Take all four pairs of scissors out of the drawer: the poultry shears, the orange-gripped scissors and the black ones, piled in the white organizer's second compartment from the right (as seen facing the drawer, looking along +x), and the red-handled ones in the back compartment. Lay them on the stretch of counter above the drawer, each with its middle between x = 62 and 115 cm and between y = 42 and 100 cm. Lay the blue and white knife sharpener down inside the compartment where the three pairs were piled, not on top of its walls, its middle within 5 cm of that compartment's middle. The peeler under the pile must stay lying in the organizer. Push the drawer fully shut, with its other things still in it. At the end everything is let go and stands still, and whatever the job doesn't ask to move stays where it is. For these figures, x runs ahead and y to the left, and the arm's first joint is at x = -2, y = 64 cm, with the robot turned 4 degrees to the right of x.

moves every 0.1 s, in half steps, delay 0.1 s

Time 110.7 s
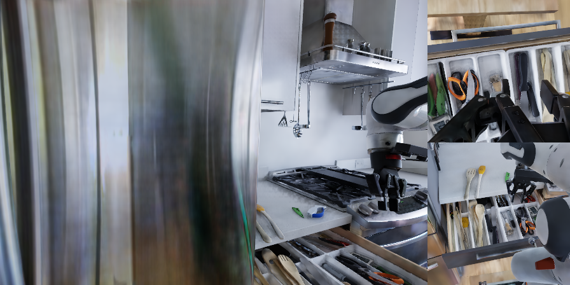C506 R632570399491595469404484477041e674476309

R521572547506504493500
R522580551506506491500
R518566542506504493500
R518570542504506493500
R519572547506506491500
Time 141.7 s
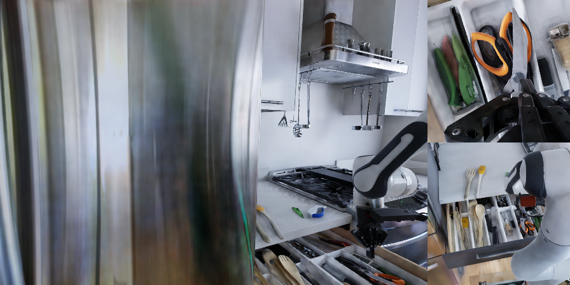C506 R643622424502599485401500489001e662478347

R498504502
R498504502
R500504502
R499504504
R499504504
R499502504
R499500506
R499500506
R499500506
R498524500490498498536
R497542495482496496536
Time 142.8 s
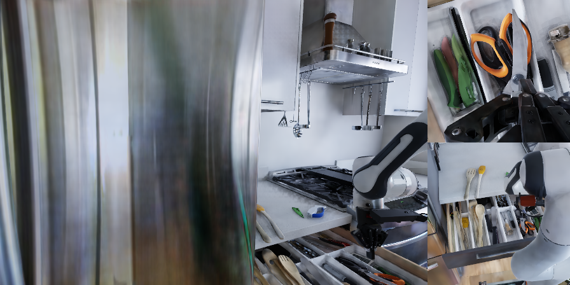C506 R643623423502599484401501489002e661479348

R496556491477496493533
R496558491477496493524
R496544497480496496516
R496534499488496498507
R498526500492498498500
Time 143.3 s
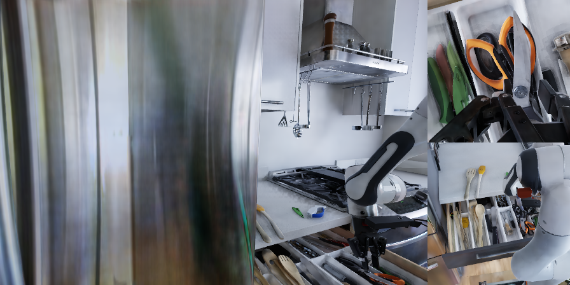C506 R643632422506597474401503487037e658482357

R498520498
R496514497
R496514497
R496516499
R496516499
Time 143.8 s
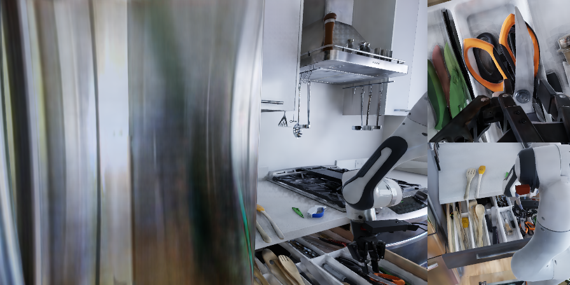C506 R643635421507596472401503487037e657485361

R496516501
R495516503
R495512505
R495508505
R495504505
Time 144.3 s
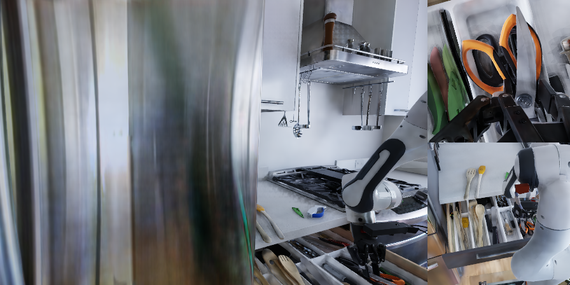C506 R643637420507595471401504487037e656485362

R495504505
R495504503
R496502501
R496502499
hold
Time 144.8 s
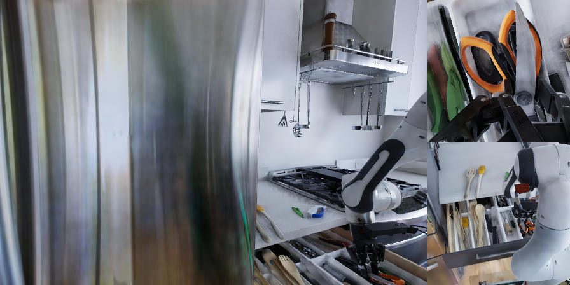C506 R643638421507596472401503487037e656486363

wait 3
R500504498
R500506498
R500506498
R500506498
R500506498
R500506498
R500506498
R500506498
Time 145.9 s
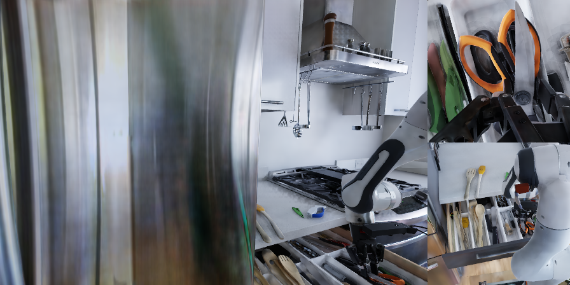C506 R642638421507596472401503486037e656486363

R500506498
R500506498
R501506496
R501506496
R501506496
R501506496
R501504496
R500504498501498494500
R500504498502496488500
R500504498502496488500
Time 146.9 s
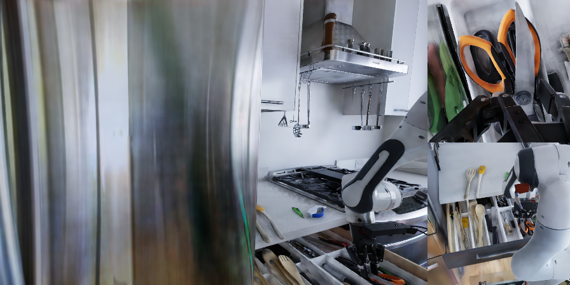C506 R642638421507596472401503486037e656486363

R500504498502498490500
R500504498502500492464
R500504498502500492464
R501504496502502492466
R499498496500500492475
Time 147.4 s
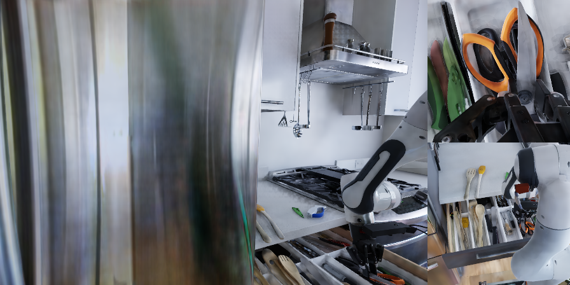C506 R643638422509596473401504484026e656486363

R499498496500500492475
R499498496500500492475
R499498496499502494490
R499498496499502494490
R499498496499502494490
R499498496499502494490
R499498496499502494490
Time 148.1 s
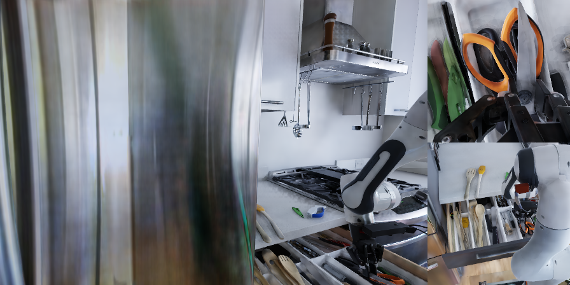C506 R643638422509596473401505484026e656486363

R501498496
R501498496
R503498496
R503498496
R503498496
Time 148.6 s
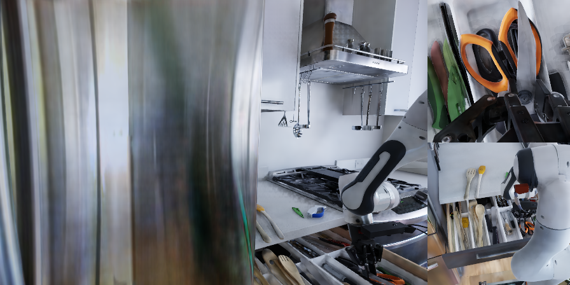C506 R642638422511596473401507485026e656486363

R503498496
R503498496
R505498497
R505498497
R505498497
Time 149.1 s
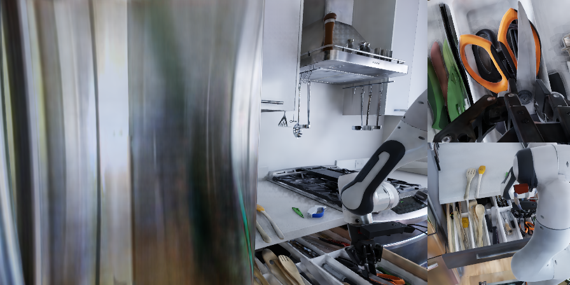C506 R642638422511596473401507485026e655486363

R505498497
R505498497
R504498499
R504498499
hold
R502494500
R502492502
R502488502
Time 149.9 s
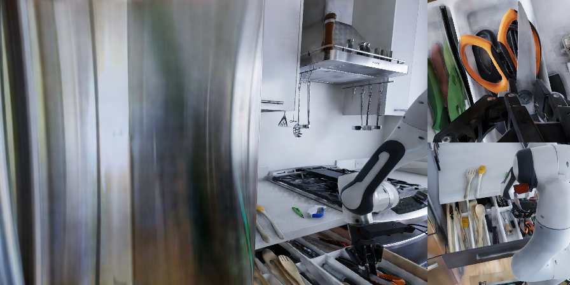C506 R642638421512595472401508485026e655486363

R502484502
R499478504
R499474506
R498464508
R496454511
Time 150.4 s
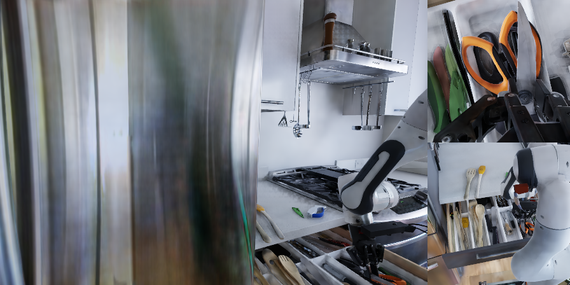C506 R643638420512595470401508485026e655486362

R493440515506498501490
R490430518508498502490
R489424522507498504490
R489420522509498504490
R490436520509500504490
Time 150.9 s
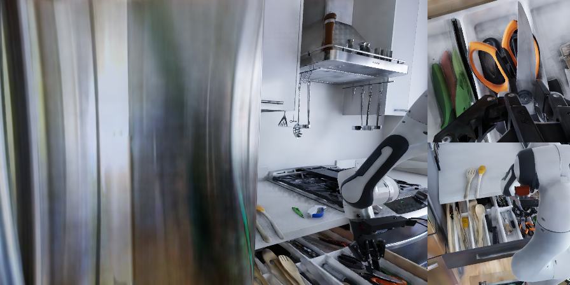C506 R644632420513594469402509485026e657484359

R490450518509498504490
R491464516507498504490
R491472514507498504490
R491476514507498504490
R491476516507498504490
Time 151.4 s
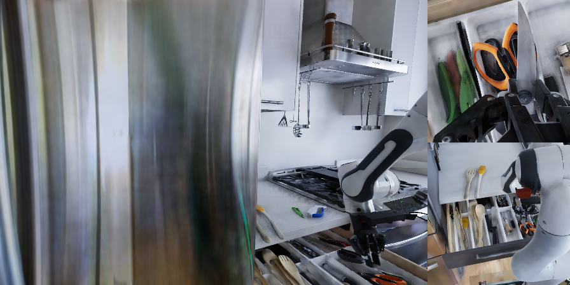C506 R643628420513594470401508485026e658482356

R491478514507498504490
R494482511505498503490
R494490507
hold
R500504498
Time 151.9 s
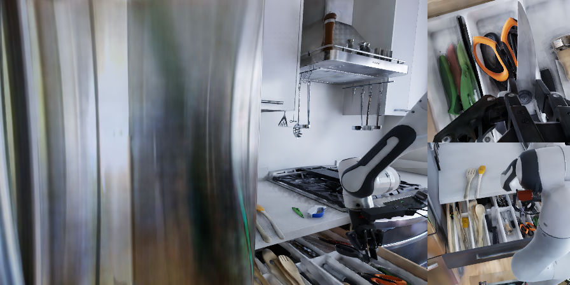C506 R642624423512596473401508485026e658481354

R501508496
R501508496
R500506498
R500506500
R500504502
